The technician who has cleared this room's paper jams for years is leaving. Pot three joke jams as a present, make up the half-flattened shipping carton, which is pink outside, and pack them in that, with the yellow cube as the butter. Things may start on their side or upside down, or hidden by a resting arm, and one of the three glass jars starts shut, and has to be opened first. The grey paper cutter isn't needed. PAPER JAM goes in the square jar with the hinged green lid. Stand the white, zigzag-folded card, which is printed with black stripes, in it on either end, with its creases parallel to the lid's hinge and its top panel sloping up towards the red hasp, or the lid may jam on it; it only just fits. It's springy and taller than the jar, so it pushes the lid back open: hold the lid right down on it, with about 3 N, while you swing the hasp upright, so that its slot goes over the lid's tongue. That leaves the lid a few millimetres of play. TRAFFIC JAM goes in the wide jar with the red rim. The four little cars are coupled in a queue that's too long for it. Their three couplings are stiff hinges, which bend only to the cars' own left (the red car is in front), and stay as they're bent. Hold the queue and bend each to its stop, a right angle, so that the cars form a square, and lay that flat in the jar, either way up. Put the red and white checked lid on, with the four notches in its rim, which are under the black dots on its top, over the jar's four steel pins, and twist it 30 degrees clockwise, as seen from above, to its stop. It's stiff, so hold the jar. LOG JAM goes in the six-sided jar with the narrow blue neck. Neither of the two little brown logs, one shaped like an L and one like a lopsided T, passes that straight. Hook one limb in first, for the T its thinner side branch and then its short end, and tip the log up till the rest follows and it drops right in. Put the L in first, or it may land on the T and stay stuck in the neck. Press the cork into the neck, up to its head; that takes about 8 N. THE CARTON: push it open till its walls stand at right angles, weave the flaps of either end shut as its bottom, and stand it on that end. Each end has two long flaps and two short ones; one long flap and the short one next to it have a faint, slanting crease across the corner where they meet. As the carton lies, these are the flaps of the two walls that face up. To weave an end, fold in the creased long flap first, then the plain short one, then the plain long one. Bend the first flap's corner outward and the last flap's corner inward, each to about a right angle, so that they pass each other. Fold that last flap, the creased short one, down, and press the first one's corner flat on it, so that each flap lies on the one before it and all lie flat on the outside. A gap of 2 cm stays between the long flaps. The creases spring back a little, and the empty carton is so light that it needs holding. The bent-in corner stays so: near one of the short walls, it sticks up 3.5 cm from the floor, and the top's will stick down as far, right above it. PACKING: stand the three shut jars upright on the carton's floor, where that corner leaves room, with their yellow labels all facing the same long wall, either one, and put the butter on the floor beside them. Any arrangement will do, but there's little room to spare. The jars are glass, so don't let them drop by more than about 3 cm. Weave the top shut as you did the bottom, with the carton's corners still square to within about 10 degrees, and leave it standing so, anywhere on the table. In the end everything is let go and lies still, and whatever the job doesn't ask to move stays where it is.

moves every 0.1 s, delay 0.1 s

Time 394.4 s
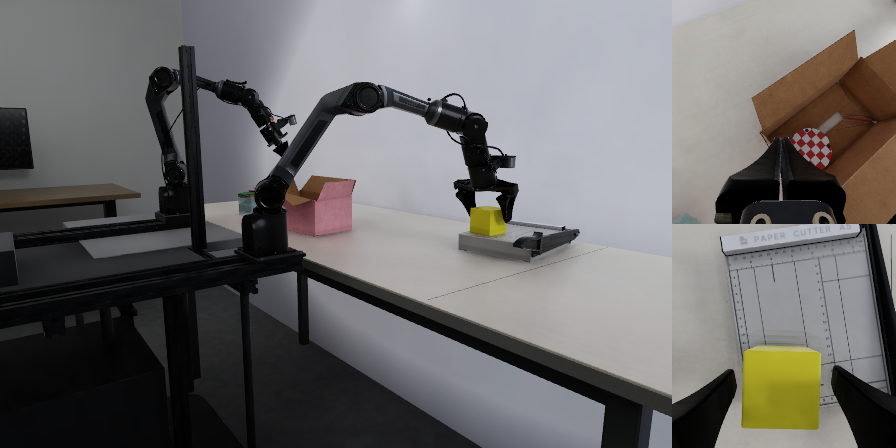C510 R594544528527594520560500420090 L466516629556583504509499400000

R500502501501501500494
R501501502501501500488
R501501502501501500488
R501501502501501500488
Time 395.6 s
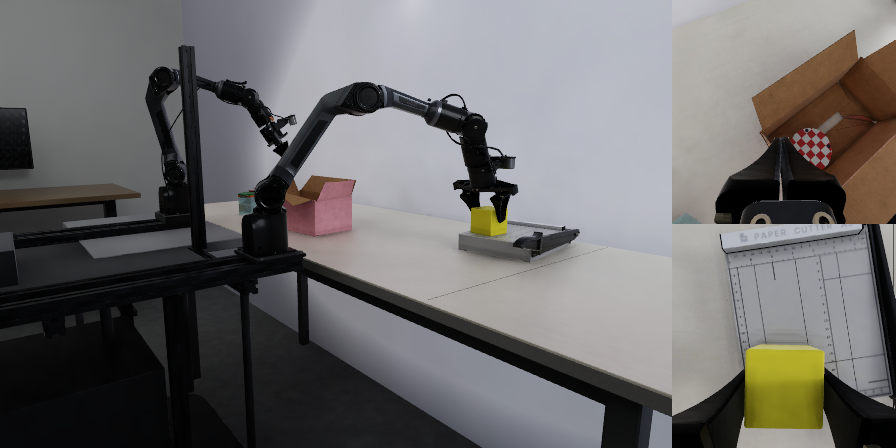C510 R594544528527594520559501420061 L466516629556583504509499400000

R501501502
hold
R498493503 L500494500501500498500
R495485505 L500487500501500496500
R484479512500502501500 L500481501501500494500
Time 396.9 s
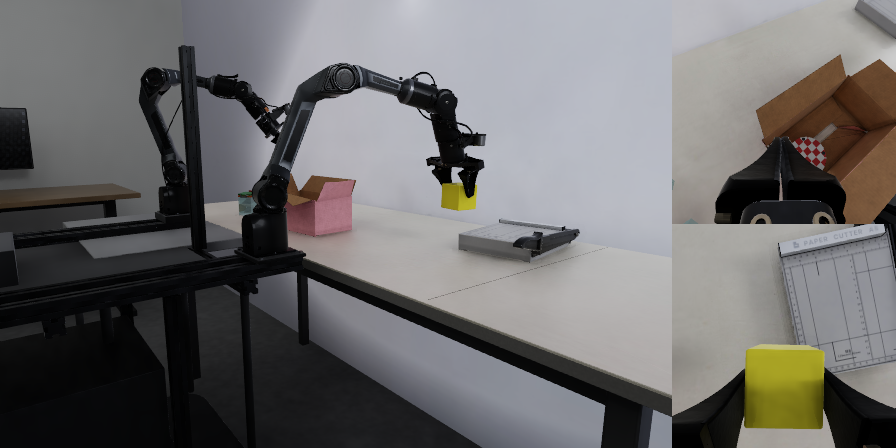C510 R576530540525595520556502417061 L466507629564577505509499400000

R467483521 L502495501
R475487517 L502495501
R474487518 L502495501
R471487519 L502496501
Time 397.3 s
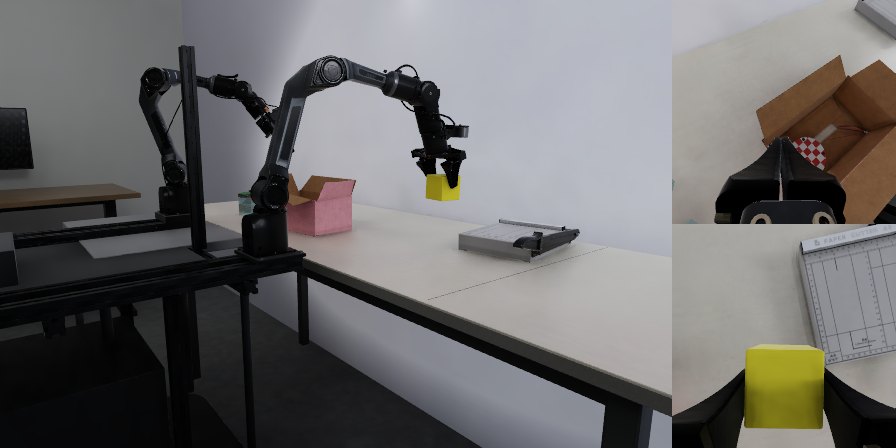C510 R568525546526595520555502417061 L466507629564577505509499400000

R466485521 L502496501
R475488516 L501496501
R474489516501500499500 L501497501
R471489518 L501497500
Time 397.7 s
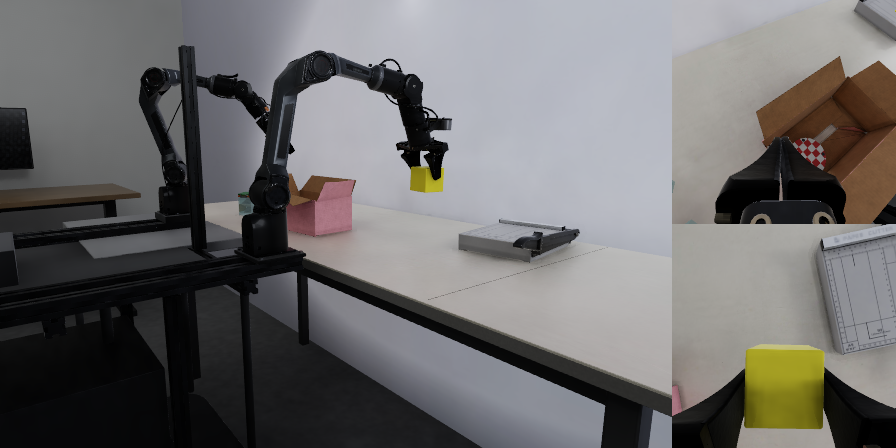C510 R559520552526595520555502417061 L466507629564577505509499400000

R466487521501499498500 L501497500
R475490517 L501497501
R474491517501498499500 L501497501
R472491519 L501497501
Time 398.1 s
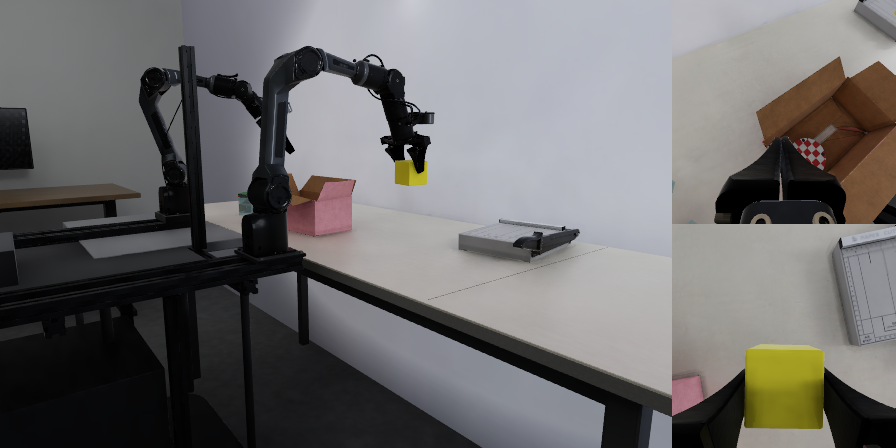C510 R550517558527594521556503417061 L466507629564577505509499400000

R466490522501498499500 L501498501
R474492517 L501497501
R473493516501498499500 L501497501
R471494518500497499500 L501497501
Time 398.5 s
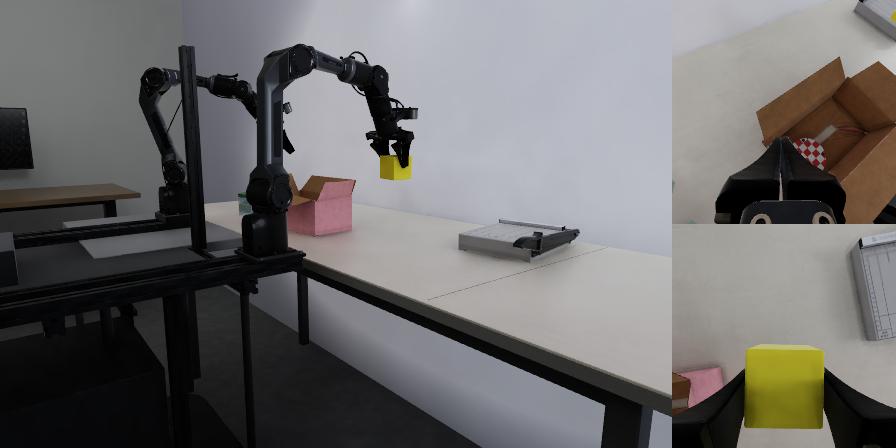C510 R540514564528593523558503419061 L466506629564577505509499400000

R466493521500496499500 L501498500
R473495516 L501498500
R473496516501498500500 L501498501
R470497518501497500500 L501498501
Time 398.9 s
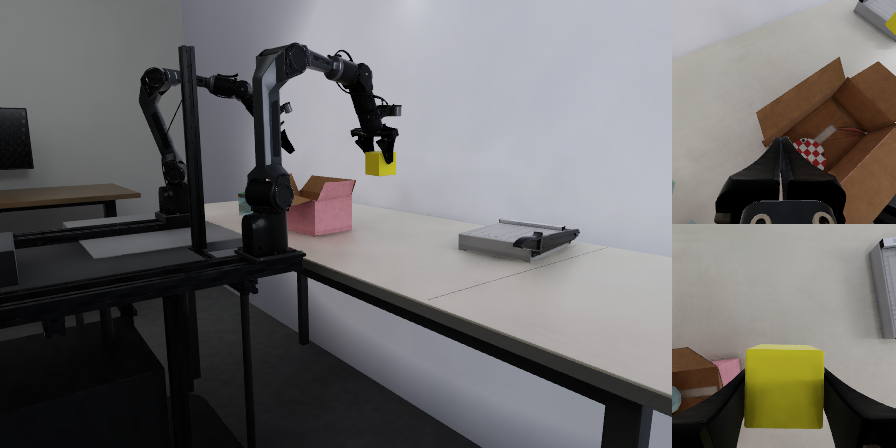C510 R531511571527593525561504421061 L466506629564577505509499400000

R465497521501497499500 L501498501
R473498516 L501498501
R473500516500497500500 L501498501
R471501518500497500500 L501498501
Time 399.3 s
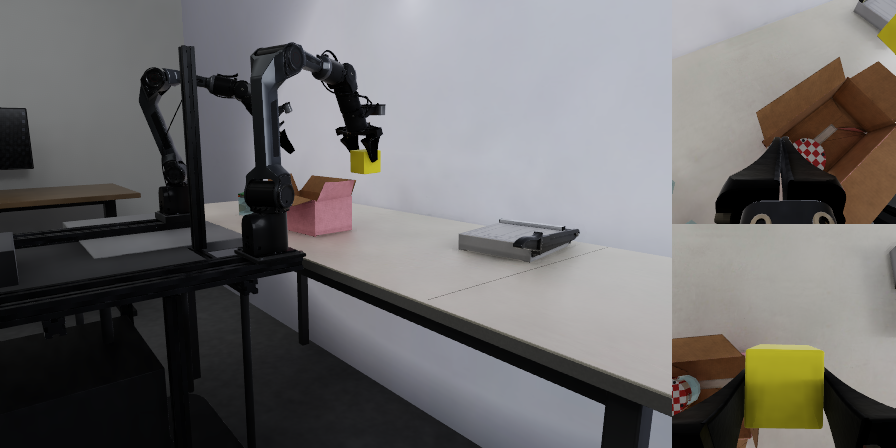C510 R521511577527592527564505423061 L466506629564577505509499400000

R466501521500496500500 L501498501
R474501517 L501498500
R474503517499498500500 L500498500
R472505520499497500500
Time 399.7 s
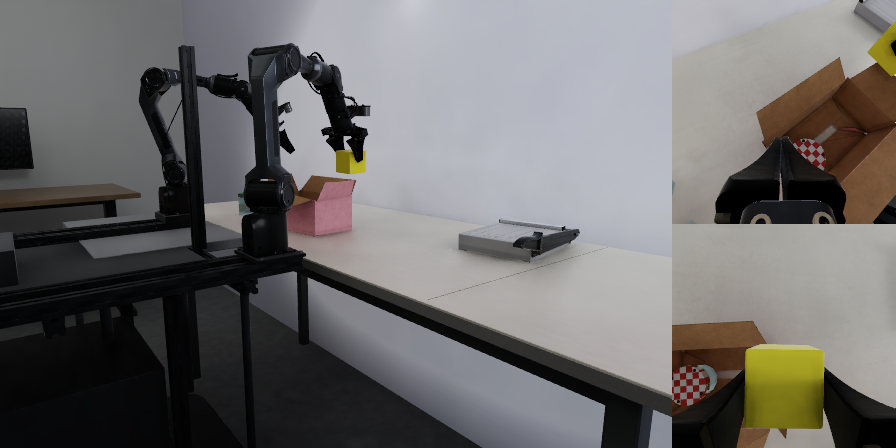C510 R511511583525592529567505426061 L466506629564576505509500400000

R467507524499497500500
R475506518
R476509518498498500500
R474511519498498500500
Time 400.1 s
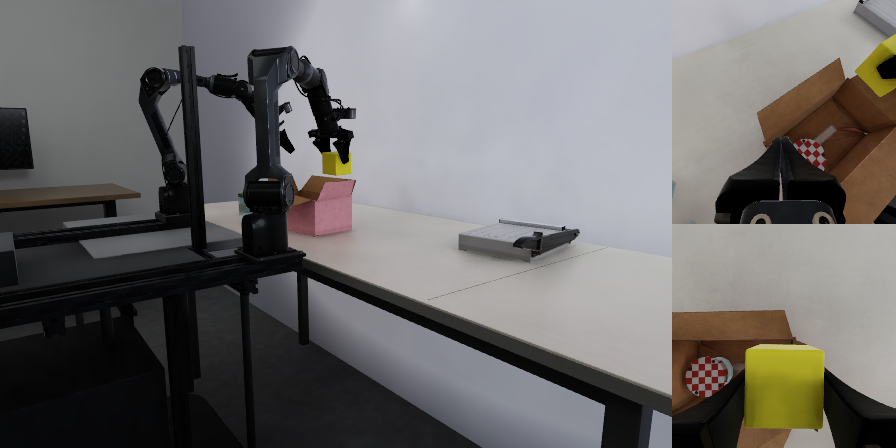C510 R501513589524593529569505428061 L466506629564576505509500400000

R472513521497498500500
R478511516
R482510513
R485509511
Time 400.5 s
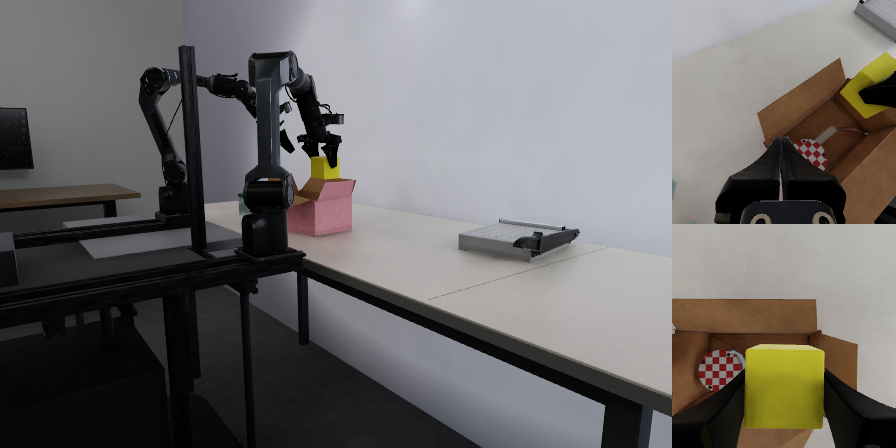C510 R493516595522594527571504429061 L466506629565576506509500400000

R486509511498500499500
R488508510
R490506508
R492506507
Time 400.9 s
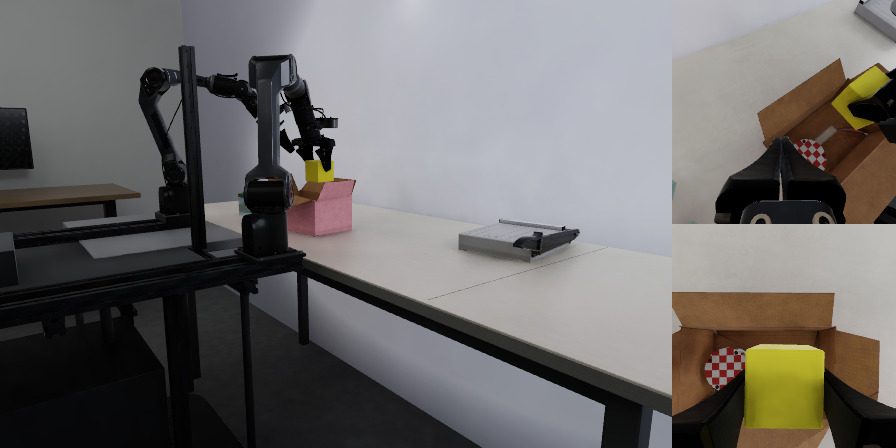C510 R489519598522594526571503430061 L466506629565576506509500400000

R493505506
R494506506498499499500
R494506506
R494506505
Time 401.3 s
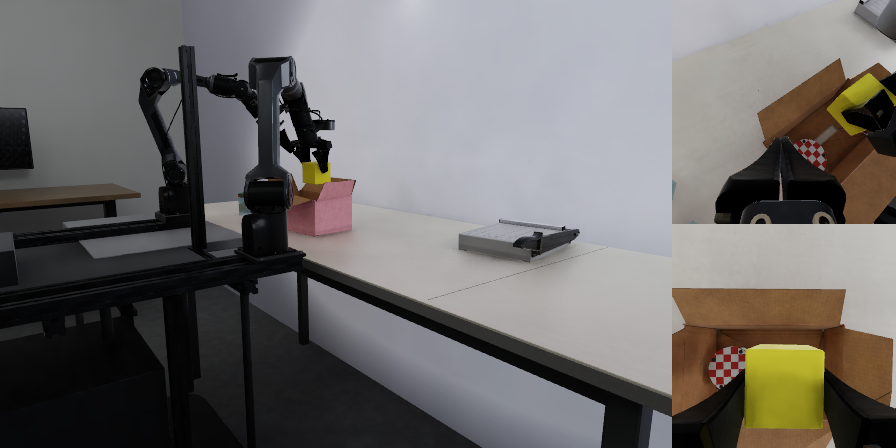C510 R487520599523594525571502429061 L466506629565576506509500400000

R495504503
R497502502
R499501502
R499502502
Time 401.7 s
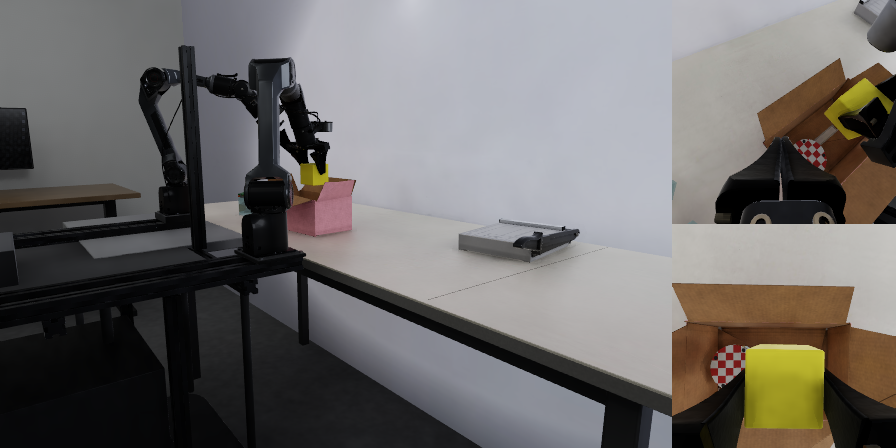C510 R485521600522594525571502430061 L466506629565576506509500400000

R499502501
R499502501
R500502501
R500502501
R500502501
R499502501
R499502501
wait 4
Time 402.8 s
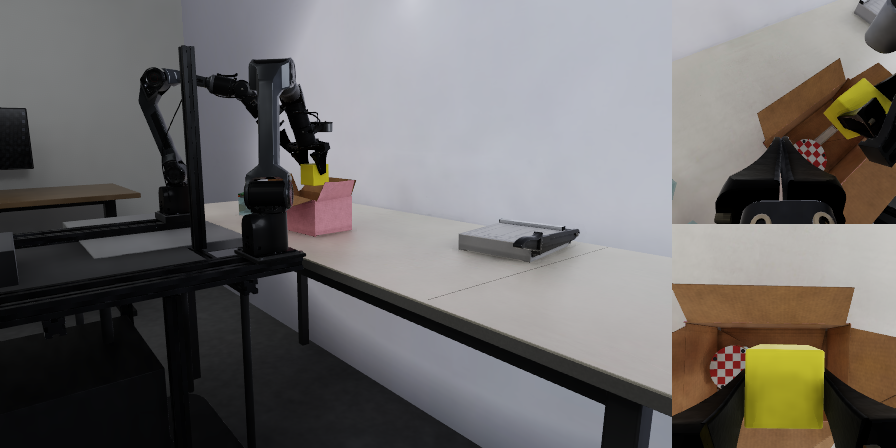C510 R486521600523594525571501430061 L466506629565576506509500400000

hold
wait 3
R500506500500501500500
R500513500500502500500
R500520501500503500500
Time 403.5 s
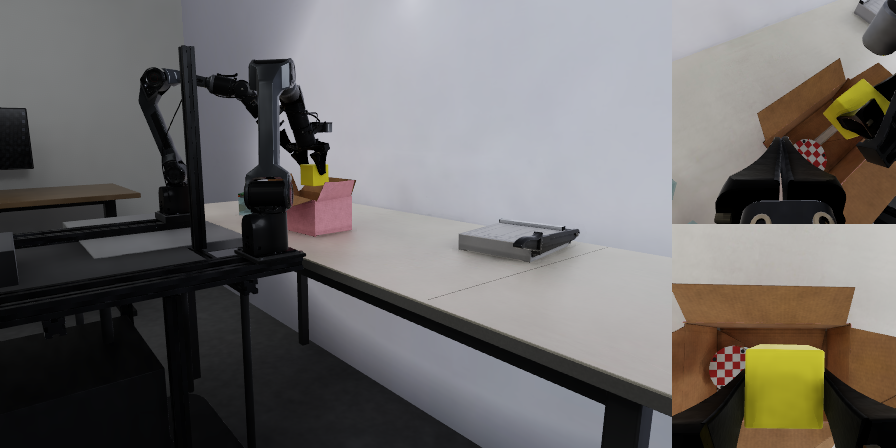C510 R486522600524594524570501429061 L466506629565576506509500400000

R500525501500503500500
R501526502
R501526503
R501525504
